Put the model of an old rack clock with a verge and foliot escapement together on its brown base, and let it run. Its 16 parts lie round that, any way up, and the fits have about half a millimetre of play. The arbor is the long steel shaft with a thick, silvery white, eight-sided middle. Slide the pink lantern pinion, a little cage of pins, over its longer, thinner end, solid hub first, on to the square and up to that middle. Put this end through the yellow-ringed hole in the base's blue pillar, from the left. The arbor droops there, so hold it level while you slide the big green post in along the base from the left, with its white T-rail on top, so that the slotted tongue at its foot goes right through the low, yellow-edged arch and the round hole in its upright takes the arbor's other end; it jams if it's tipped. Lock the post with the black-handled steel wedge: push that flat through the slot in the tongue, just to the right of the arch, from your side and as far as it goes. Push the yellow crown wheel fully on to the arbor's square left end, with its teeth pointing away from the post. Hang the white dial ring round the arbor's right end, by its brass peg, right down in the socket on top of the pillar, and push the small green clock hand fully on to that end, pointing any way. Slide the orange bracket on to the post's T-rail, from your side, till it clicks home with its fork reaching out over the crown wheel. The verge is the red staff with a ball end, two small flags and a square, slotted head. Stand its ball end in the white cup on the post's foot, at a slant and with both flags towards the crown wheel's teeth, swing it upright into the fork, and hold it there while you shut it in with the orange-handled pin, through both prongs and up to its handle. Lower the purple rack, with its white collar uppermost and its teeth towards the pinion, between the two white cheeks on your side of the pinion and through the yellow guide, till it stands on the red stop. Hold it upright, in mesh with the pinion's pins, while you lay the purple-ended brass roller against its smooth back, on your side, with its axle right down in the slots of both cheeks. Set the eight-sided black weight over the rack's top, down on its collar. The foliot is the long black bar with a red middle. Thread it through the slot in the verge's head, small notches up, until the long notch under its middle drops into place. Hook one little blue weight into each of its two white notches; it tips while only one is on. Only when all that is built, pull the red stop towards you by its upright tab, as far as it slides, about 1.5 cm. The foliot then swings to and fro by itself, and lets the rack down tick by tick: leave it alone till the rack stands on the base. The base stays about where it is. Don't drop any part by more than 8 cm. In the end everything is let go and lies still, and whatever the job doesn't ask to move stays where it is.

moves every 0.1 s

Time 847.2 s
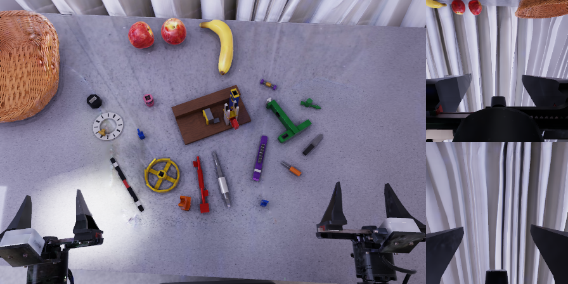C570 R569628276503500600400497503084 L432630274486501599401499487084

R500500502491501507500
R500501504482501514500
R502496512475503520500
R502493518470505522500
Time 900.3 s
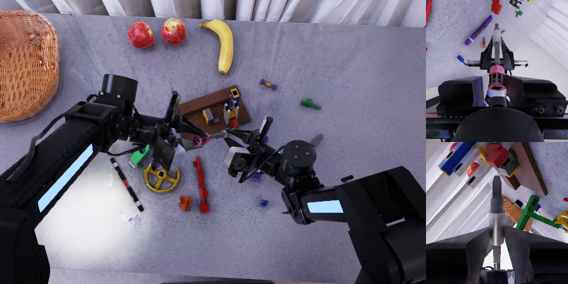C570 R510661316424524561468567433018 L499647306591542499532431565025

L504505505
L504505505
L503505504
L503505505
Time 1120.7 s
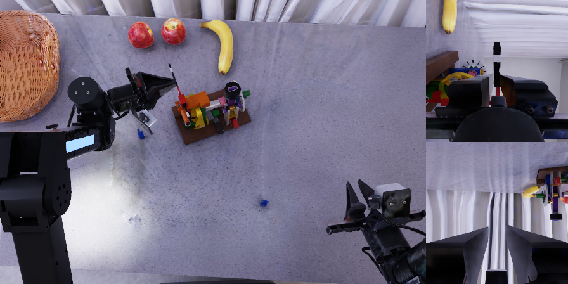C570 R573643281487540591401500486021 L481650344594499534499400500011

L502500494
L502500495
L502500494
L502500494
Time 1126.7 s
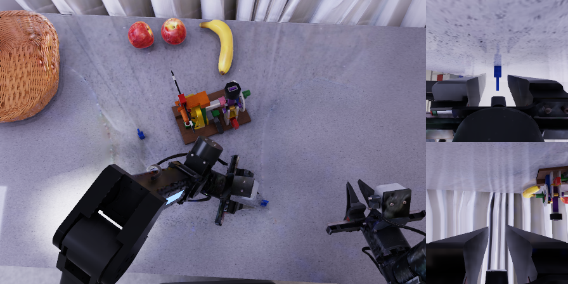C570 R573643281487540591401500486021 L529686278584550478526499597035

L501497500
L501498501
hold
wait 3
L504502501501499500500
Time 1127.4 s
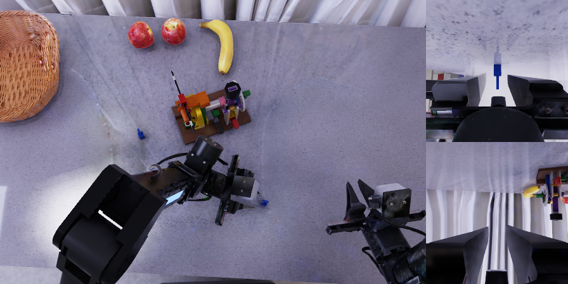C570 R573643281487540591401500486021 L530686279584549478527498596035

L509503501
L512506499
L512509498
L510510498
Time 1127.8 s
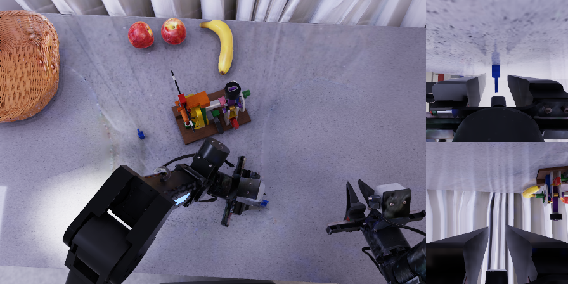C570 R573643281487540591401500486021 L534687278584549478527497596035

L509509498
L506507498
L504505498500499502500
L501504499499499502487
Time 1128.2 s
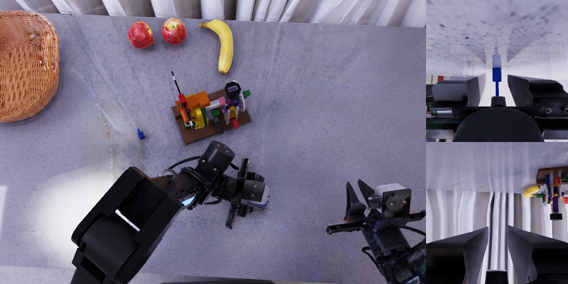C570 R573643281487540591401500486021 L536689277584549478527496596033

L500504500499499502487
L499504500499499501492
L499504500
L499503500
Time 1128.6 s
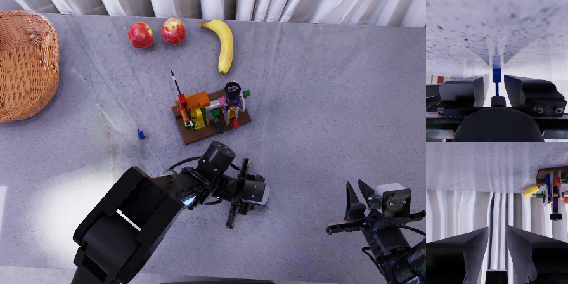C570 R573643281487540591401500486021 L536689277584549478527497596024

L499502500
L499502500500500501476
L500502500500500501476
L500502500500500501487
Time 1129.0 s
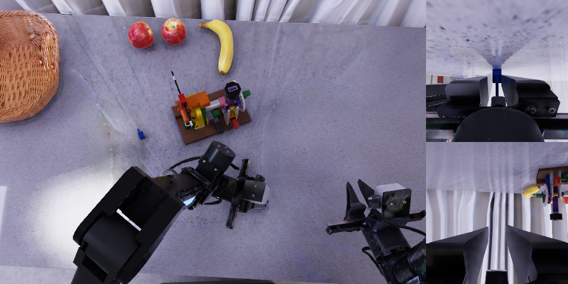C570 R573643281487540591401500486021 L536689277584549478527497596014

L500502500500499501487
L500501500500499501487
hold
hold
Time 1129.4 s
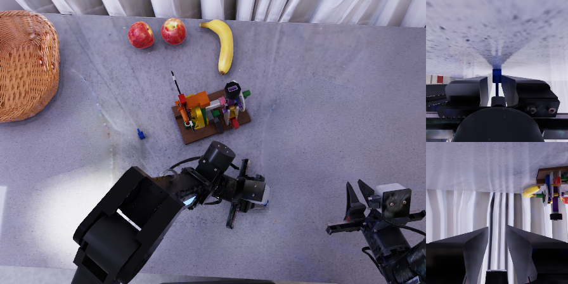C570 R573643281487540591401500486021 L536689277584549478527498596014

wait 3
L498491498499500502490
L496480496497500503490
L496465495497501501490
L499453496498503497490
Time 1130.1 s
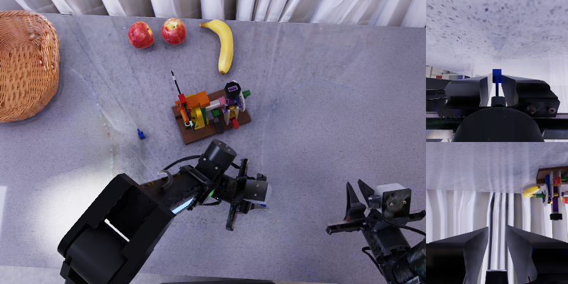C570 R573643281487540591401500486021 L535683275582553478525501597014

L486448508499500496490
L472446517499496496490
L459444524499492496490
L455445522499492496490
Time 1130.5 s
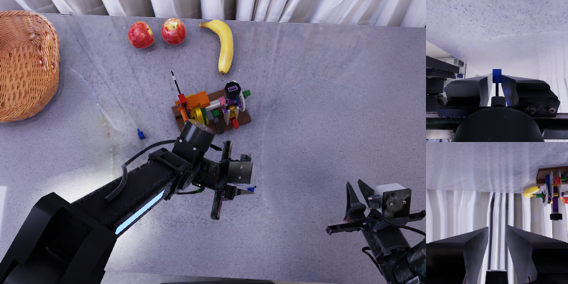C570 R573643281487540591401500486021 L523665283583554486516501599014

L454450518499492495490
L455453516499492495490
L454457522500490495490
L452460530501488494490
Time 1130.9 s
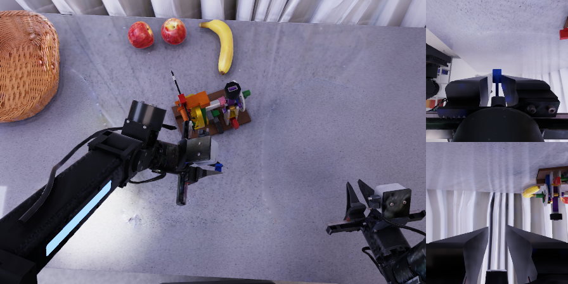C570 R573643281487540591401500486021 L504651292585553499501501600014

L454469543502488494490
L457477550502489494490
L461490553502490495490
L463499551502491495490
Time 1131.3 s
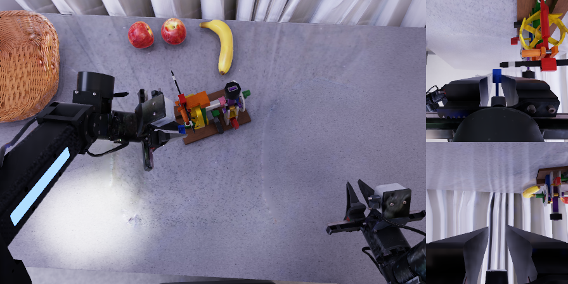C570 R573643281487540591401500486021 L486647311584552515483499598014

L463506553502491495490
L463509554502491495490
L460514556502490496490
L458517558502489497490
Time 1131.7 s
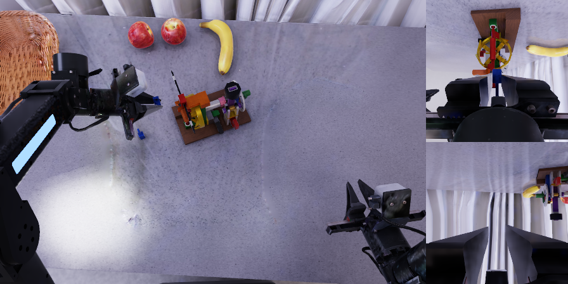C570 R573643281487540591401500486021 L472654329582552526471499596014

L486510548502492497490
L516504538502495497490
L538494521503501495490
L541492510502504495490
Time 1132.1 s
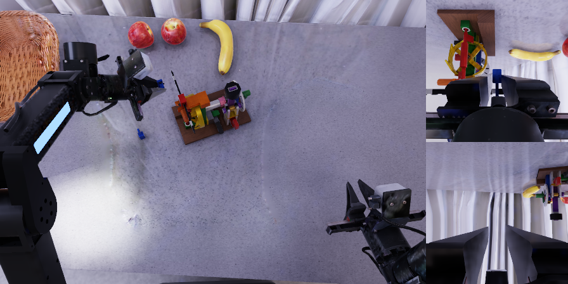C570 R573643281487540591401500486021 L475660344580551532464498593014

L522492504502503496490
L506493504502501497490
L498493504502500497490
L499493503501501497490
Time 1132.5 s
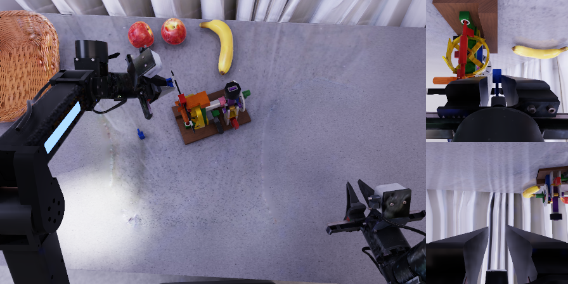C570 R573643281487540591401500486021 L478659344580551532464498593014

L501493502502501497490
L501494501502501497490
L501494500501502497490
L501494500501502498490
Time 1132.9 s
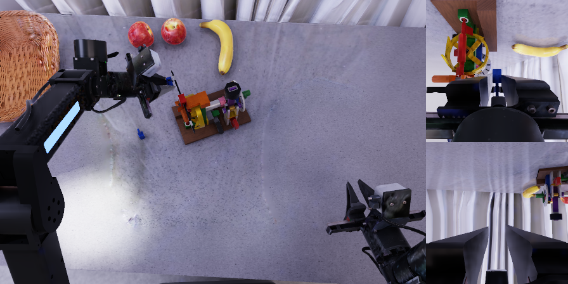C570 R573643281487540591401500486021 L478658345581549532465498594014

L501497500
hold
hold
L502501500
L504501501499500499490
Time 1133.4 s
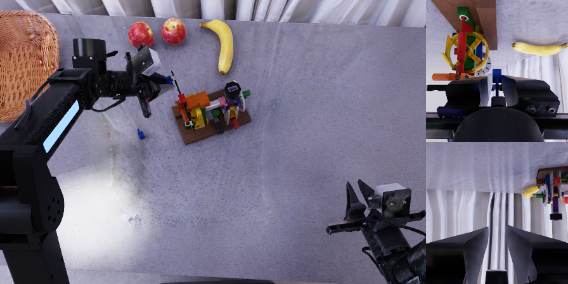C570 R573643281487540591401500486021 L478658345582549531465498594014

L505501502
L506500502
L506499502
L505499503
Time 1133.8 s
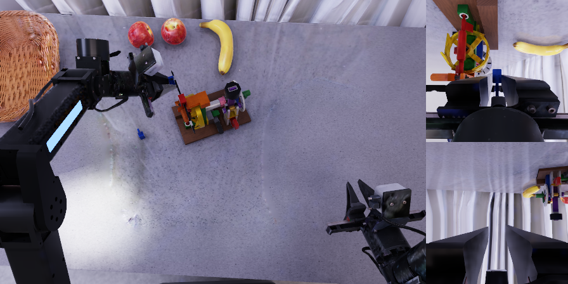C570 R573643281487540591401500486021 L480658345582548531465499594014

L503499503
L502500502
L502499502
L501500502
L501500502
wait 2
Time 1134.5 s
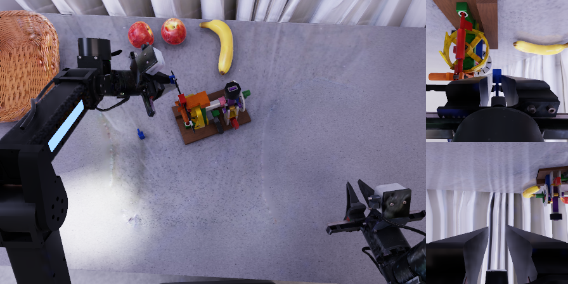C570 R573643281487540591401500486021 L480658345582548531465499594014

hold
hold
hold
hold
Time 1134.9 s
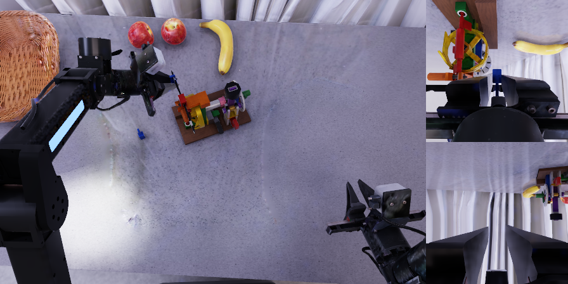C570 R573643281487540591401500486021 L481658346582548531465499594014

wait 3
L500500499
L500500499501500501490
hold
hold
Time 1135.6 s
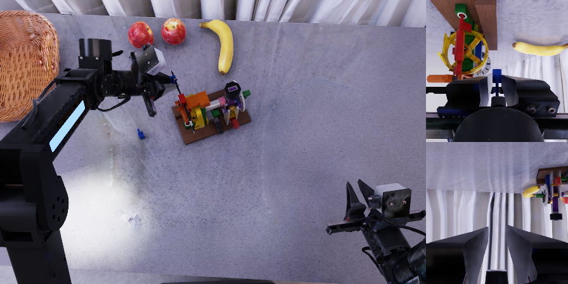C570 R573643281487540591401500486021 L481659346582549531465499594014

L501498500
hold
L500498500
hold
hold
hold
hold
hold
hold
L501500500
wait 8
L500501500
L500504501
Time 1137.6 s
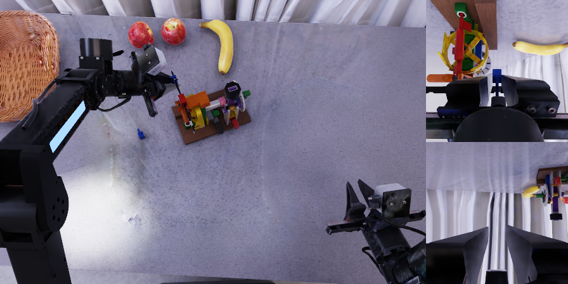C570 R573643281487540591401500486021 L481658346581549532465498594014

L500506501
L501508500
L501510500
L500512500
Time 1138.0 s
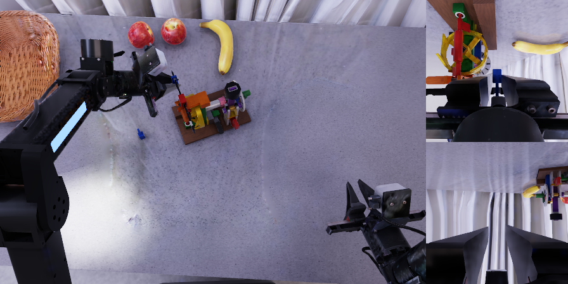C570 R573643281487540591401500486021 L481659346582548532465497594014

L500512500
L499511499
L499509499
L500507500
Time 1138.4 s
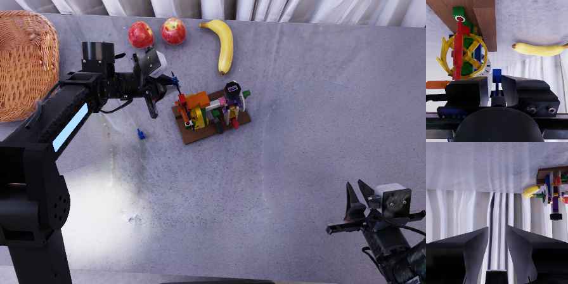C570 R573643281487540591401500486021 L481660346582548532465497594014

L500506500
L500506500
L500506500
L500504500
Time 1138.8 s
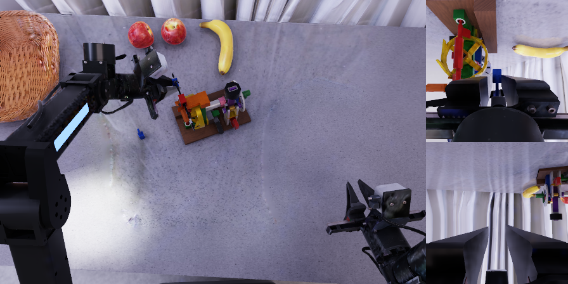C570 R573643281487540591401500486021 L481662346582548532465497594014

hold
hold
hold
L500501500499500500514
L500500500499500500514
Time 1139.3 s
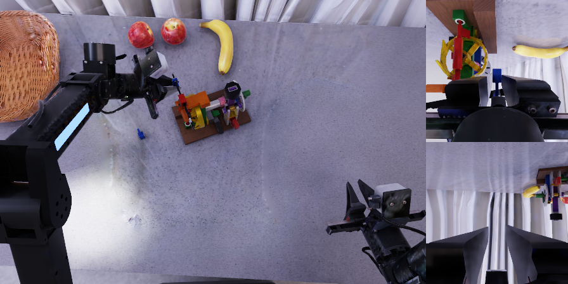C570 R573643281487540591401500486021 L481662346581549532465498594019

L500500499499500500512
hold
hold
hold
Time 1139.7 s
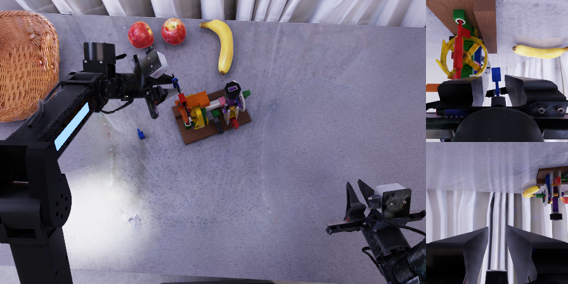C570 R573643281487540591401500486021 L481662346581549532465498594026

hold
L489496493500501501500
L477491488
L462495483501500505500
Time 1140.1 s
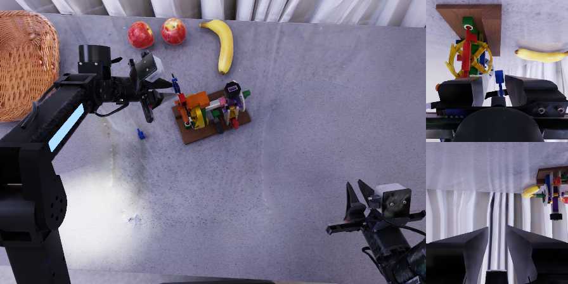C570 R573643281487540591401500486021 L477662342581551530465500594026

L453501483502498509500
L449515474500497512500
L445523467499496514500
L451524467500497514506
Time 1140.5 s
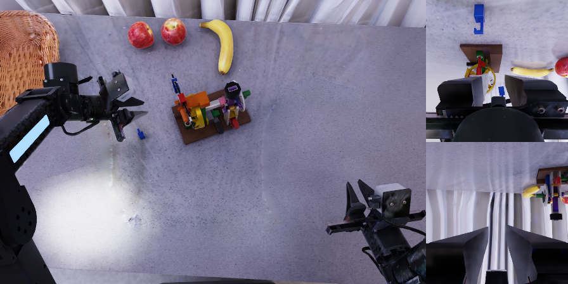C570 R573643281487540591401500486021 L457668331572562532461498592027

L457523470501498513506
L476521476499498508500
L493520481497499503500
L501510491
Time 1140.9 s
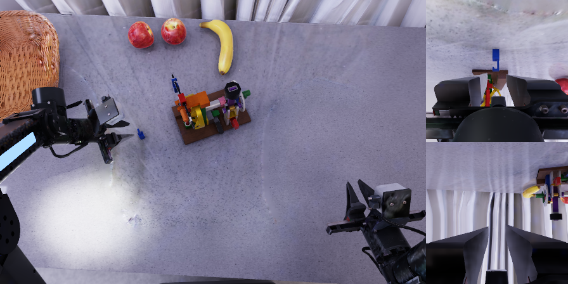C570 R573643281487540591401500486021 L449677322565569531458498591031

L500501498
L499498501
L499498501
L499498501
L499498501
L499498501
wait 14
L502503503501499500500
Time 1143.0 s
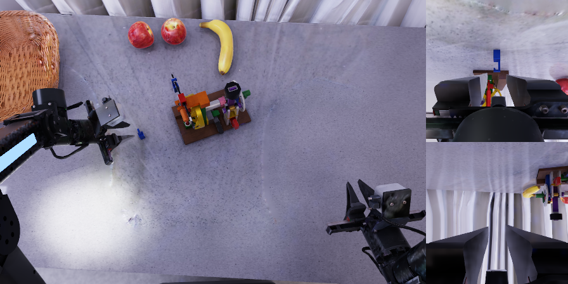C570 R573643281487540591401500486021 L449677321565569531459498591031

L504506506502497500500
L508509505
L510511503
L510511502
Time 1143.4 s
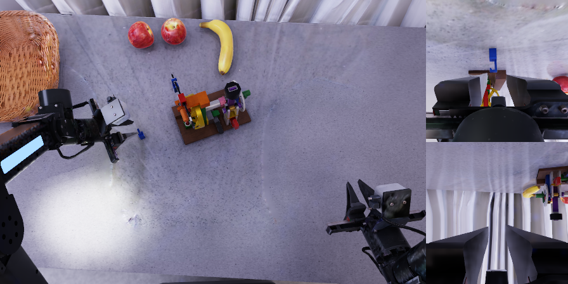C570 R573643281487540591401500486021 L451678324564568535457494590031

L508513501
L506511499498501500500
L505509497
L503506497498501499490
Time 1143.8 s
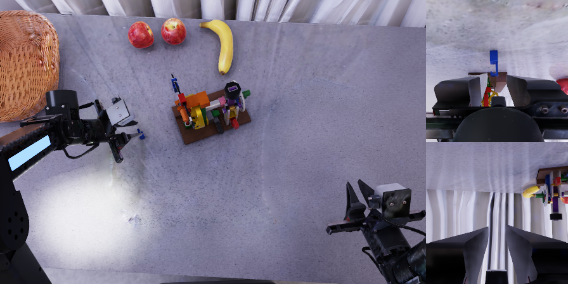C570 R573643281487540591401500486021 L453681324564568535457494590030

L502505497498500499490
L502505497498500499493
L502505497
L502504497
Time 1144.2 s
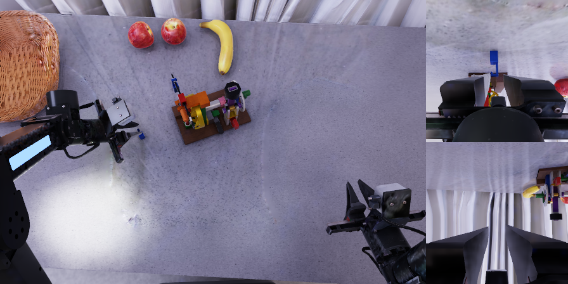C570 R573643281487540591401500486021 L453681324564568534458494590022

L502505497
L502503498498500499478
L502502498499500500478
L501500499499500500488
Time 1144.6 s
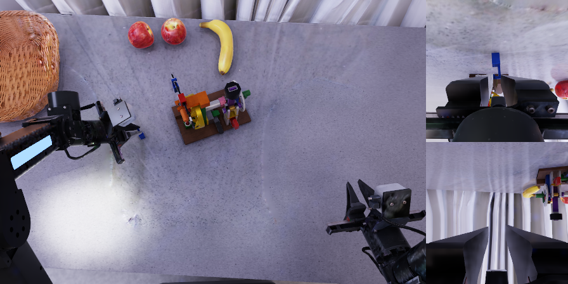C570 R573643281487540591401500486021 L454682324565569534458495590013

L501500499499500500488
L500500499499500500488
hold
hold
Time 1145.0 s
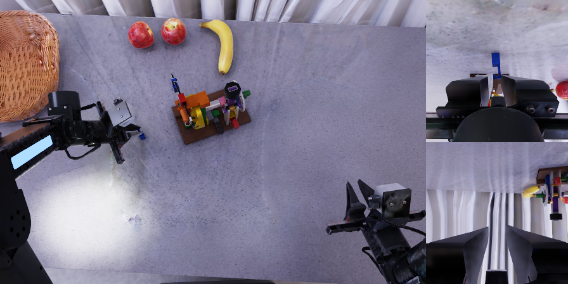C570 R573643281487540591401500486021 L454682324565569533458496591013

hold
hold
R486497505499489498500 L503487496499502499490
R471494510497479496500 L506475490498504498490
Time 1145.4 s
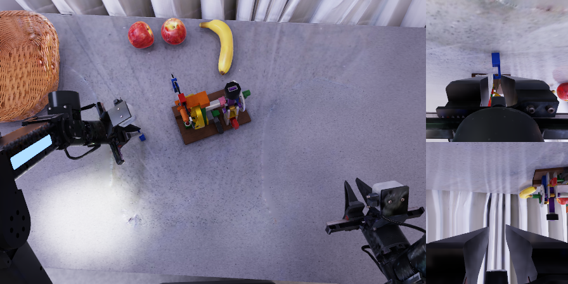C570 R570643282481542589402501479021 L454680322565569531458499591013

R455491517496468494500 L523464480501513494490
R448491521496464494500 L539460473504521490490
R442494523497461495500 L550462464504525487490
R438497523498460496500 L551462461504526486490
